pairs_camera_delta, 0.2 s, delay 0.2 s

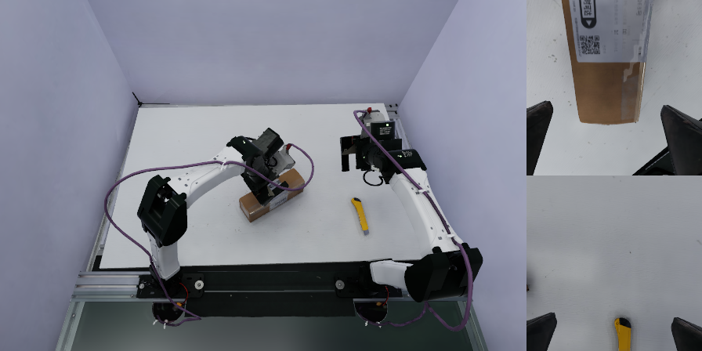R 298 -51 897, -2 -25 97, 99 -13 -2, 95. L -14 50 943, 26 35 90, 54 72 -44, 94. Camera 952, 1 -52 -86

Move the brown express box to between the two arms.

R: position x=+0 y=+0 z=+0 | L: position x=-16 y=-7 z=-36 rotation rx=+0.1 ry=+0.1 rz=-0.1 grip=+1
